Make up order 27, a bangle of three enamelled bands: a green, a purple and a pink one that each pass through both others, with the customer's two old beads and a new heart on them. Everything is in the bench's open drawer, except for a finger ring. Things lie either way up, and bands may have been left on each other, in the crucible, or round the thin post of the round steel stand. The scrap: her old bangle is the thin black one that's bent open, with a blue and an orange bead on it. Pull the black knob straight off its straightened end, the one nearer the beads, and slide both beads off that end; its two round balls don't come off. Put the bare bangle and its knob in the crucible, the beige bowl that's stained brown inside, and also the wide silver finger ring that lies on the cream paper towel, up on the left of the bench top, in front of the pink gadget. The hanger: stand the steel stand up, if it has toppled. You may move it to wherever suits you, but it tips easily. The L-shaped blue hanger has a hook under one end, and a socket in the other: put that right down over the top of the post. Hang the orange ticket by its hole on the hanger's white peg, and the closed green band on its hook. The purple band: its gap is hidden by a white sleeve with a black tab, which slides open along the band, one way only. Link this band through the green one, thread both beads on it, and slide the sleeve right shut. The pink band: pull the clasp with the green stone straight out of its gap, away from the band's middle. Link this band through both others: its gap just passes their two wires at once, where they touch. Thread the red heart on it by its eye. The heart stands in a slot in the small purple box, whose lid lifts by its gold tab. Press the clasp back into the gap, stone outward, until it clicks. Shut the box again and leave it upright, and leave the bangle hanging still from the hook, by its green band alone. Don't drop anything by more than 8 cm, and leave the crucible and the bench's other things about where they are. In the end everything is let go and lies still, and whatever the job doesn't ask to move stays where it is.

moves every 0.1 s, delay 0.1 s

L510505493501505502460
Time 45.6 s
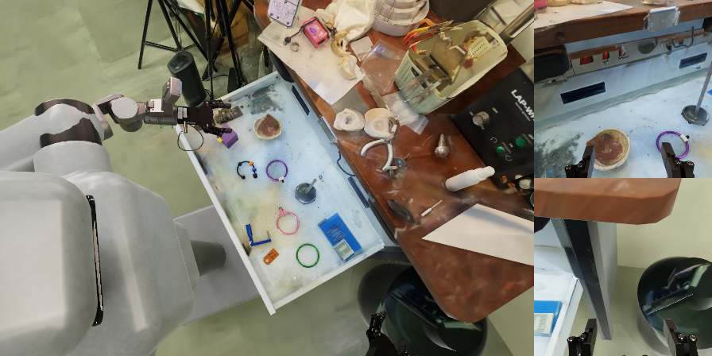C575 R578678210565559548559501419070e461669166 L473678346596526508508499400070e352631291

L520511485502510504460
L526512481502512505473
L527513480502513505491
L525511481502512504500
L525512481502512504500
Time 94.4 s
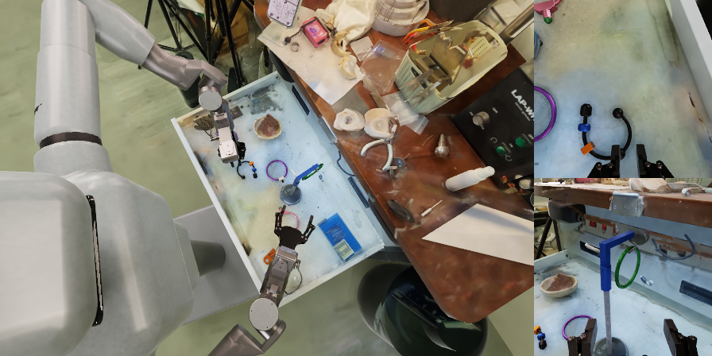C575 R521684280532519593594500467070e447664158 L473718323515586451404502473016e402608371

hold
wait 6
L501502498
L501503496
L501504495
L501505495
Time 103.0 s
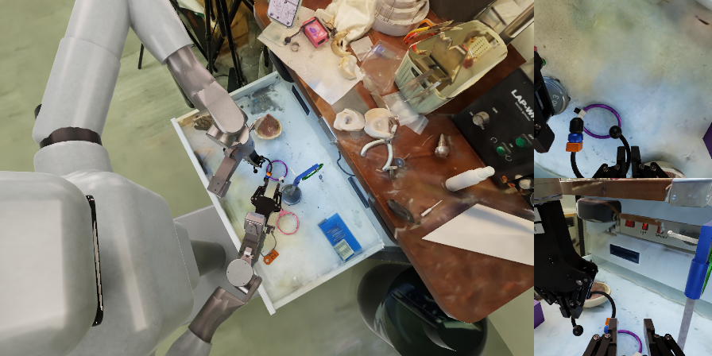C575 R504694302529512595596500470027e443669172 L490702319514599498414514548005e431595371

L505501499481496498495e462519504
L506501499480496498495
L505502499481496498495
L506502500482496498495
L505502499481497498495
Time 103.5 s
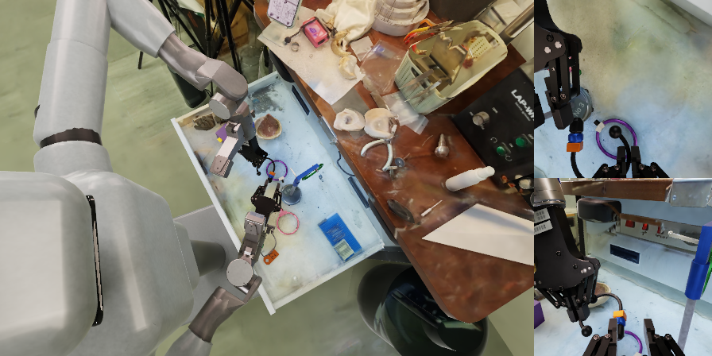C575 R504694302529512595596500470027e443669173 L492703317519591464412532535005e416601373

L505502500481497498495
L504503500482497499495
L503503500482497499495
L503503499481497499495e507513500
L502504500484498499495e507514499
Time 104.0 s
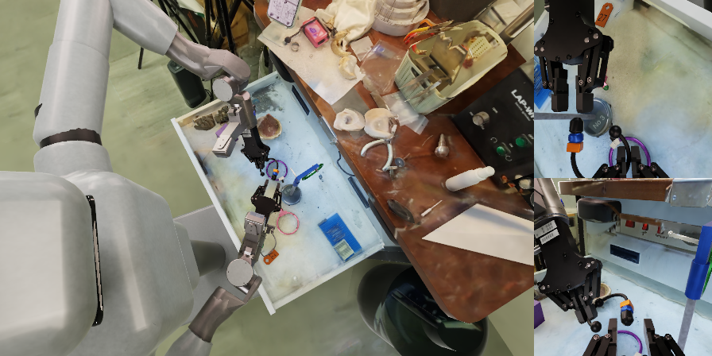C575 R504694302529512595596500470027e443669173 L494703316525573436412545517005e416604373

L504503499487498499495
L503501499493499499495
hold
L501498499
L502497498
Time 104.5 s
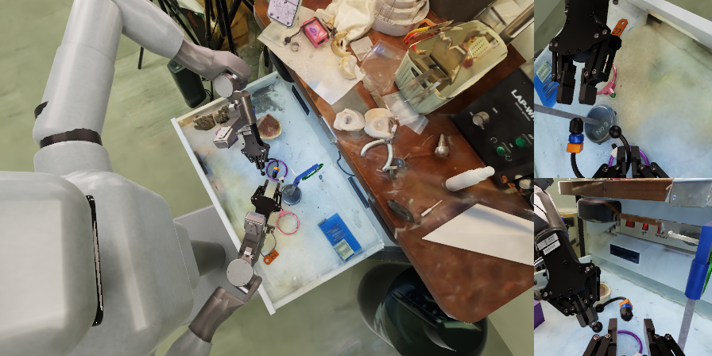C575 R504694302529512595596500470027e443669173 L495704316527562427413548508005e418608373

L502497498
L501498499
L501499499
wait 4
R501501505500501500500
R502502509500502500500
R502501510501503500500
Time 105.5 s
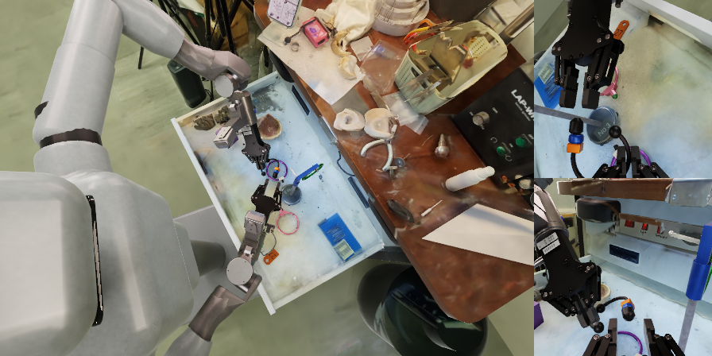C575 R504694303530512595595500470027e443669174 L495704315527562426413549508005e418608373

R502502508
R501501505
R502501504
R502501506
R503502507e509502502
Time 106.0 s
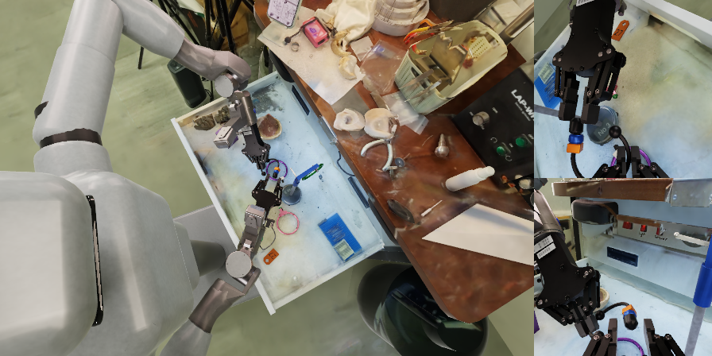C575 R505695307532511594595500468027e443670177 L495704315527562426413549508005e418608373

R503501506e510502501
R501502502
R500501500
hold
hold
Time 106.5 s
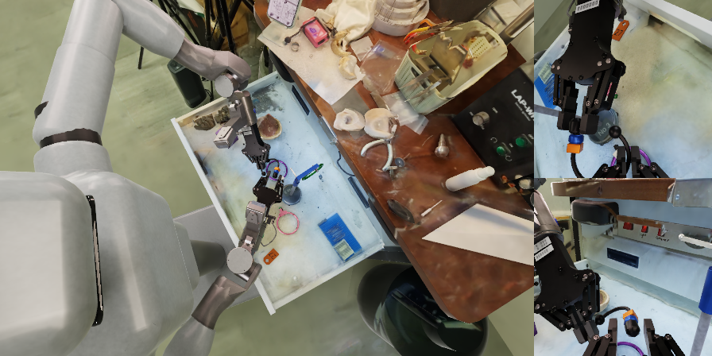C575 R506695309532511594595500468027e445671178 L495704315527562426413549508005e418608373

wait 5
R500500500500501500473
R500500500500501500473
R499500500500500500485
R499500500500500500485
R500500500500500500485
hold
hold
hold
hold
R498500496
R497499493
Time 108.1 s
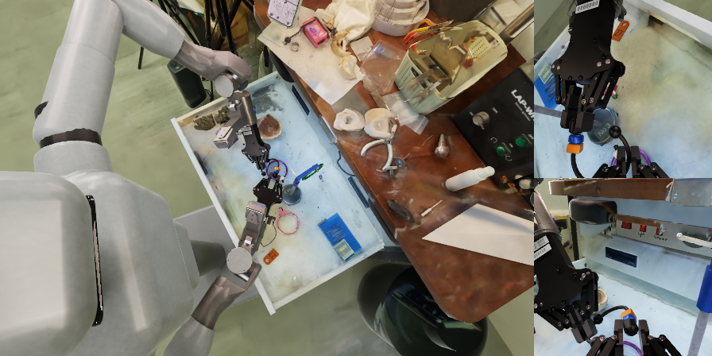C575 R506695308533511594594500467016e445671178 L495704315527562426413549508005e418608373

R497499491
R497499492
R498499494
R499499493
R499499492
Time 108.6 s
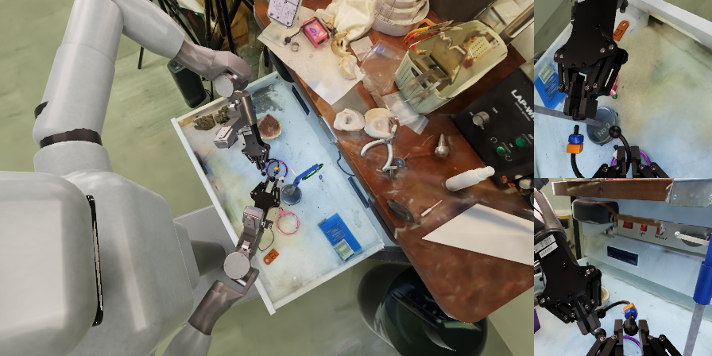C575 R504694305533511594594500467016e444670175 L495704315527562426413549508005e418608373

R499499493
R500500496
R502500498
R502500498
R502500498
R502500499
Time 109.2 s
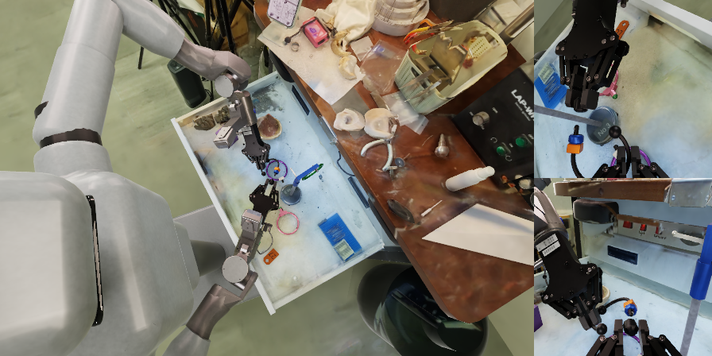C575 R504694303533511594594500467016e443669173 L495704315527562426413549508005e418608373

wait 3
R498503495496499501490
R495505491492499502490
R492509493487498503490
R491513497484497505490
R491512500483497505490
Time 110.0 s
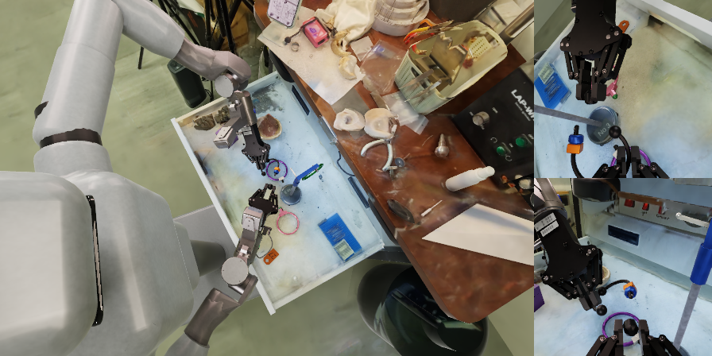C575 R502699300530527591595499469016e443668171 L495704315527562426413549508005e418608373

R492511500483497504490
R492509501483497504490
R492509502483497504490
R492508503484497504490
R493509502483497504490
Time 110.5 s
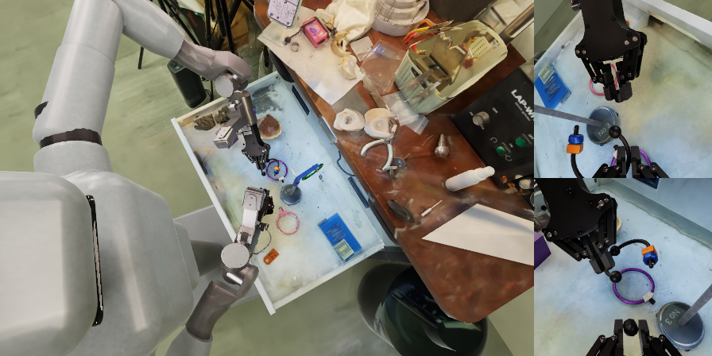C575 R498707299522559578596498474016e447670175 L495704315527562426413549508005e418608373

R493510502483497504490
R494510503483497504490
R493512502483497505490
R494511502483496504490
R498505503490497502490
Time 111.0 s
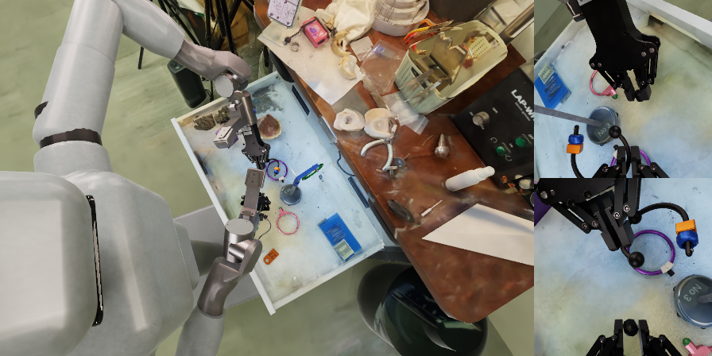C575 R494715297513583554598498480016e457673186 L495704315527562426413549508005e418608373

R498499505
hold
hold
hold
R499505499499496500490
R499508500499492500490
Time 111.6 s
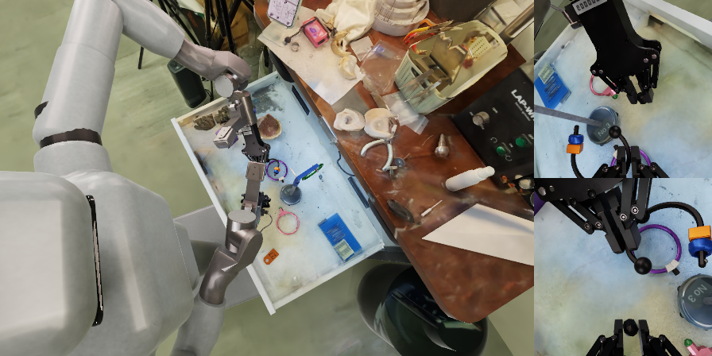C575 R493716298510586550598499482016e457673192 L495704315527562426413549508005e418608373

R502512499498487500490
R502513499497484500490
R505508498497490499490
R505507499498494499490
R501508501499494500490e504500502
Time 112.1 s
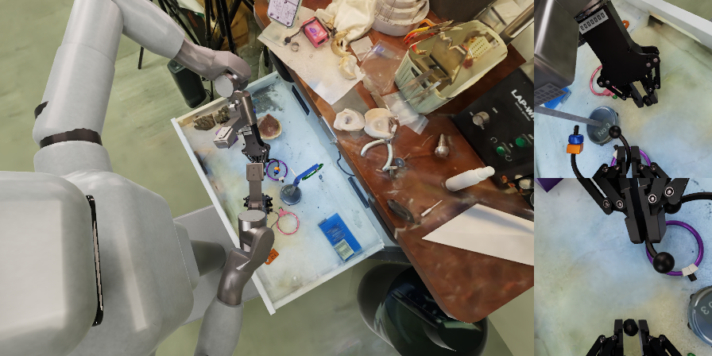C575 R493721298500588548600500501016e469673190 L495704315527562426413549508005e418608373

R501509499499494500490e502500502
R500505500500497501490
R501505500
R501506500
R500507500
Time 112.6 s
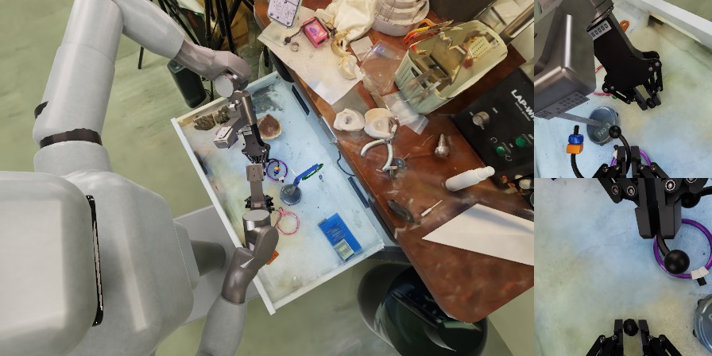C575 R493724298496588547600500508016e470673191 L495704315527562426413549508005e418608373

R499506500
R499503500
hold
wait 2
R499501500500500500514
R500501500500500500509
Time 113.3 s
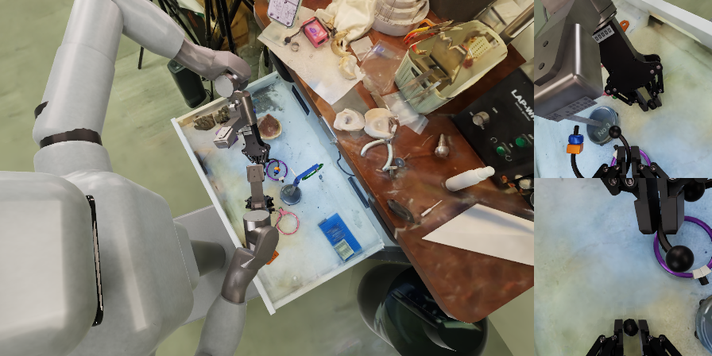C575 R493726298496588547600500508016e469673191 L495704315527562426413549508005e418608373

R500501500500500500507
hold
hold
hold
hold
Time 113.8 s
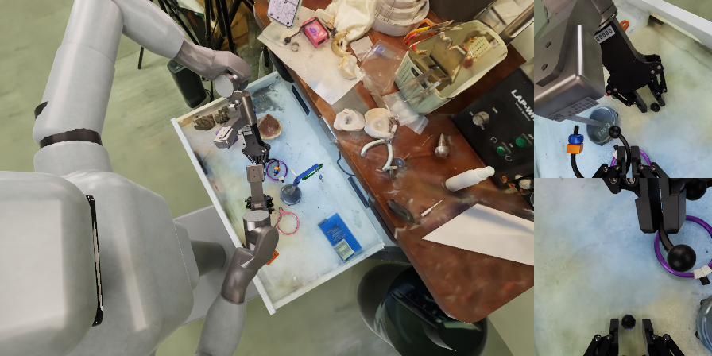C575 R493726298496588547600500508024e469673191 L495704315527562426413549508005e418608373

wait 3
R500486501501500500500
R501473501502500499500
R505472503510503497500
R507479503516506497500
R503487498516507499500
R503487499516507499500
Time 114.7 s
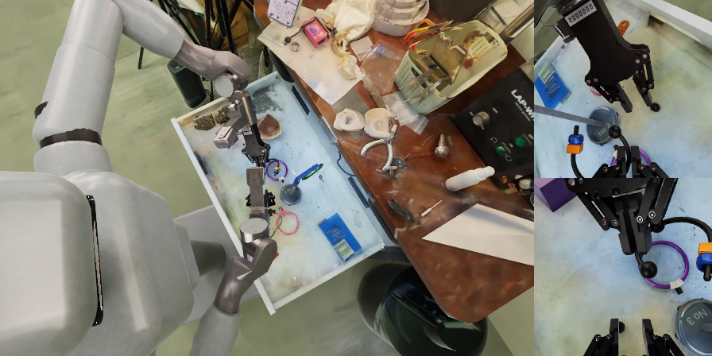C575 R495715300502579561600496502024e462673186 L495704315527562426413549508005e418608373

R504486499516507499500
R504487498516508499500
R504487499516508498500
R503488499516507498500
R504487500517507499500
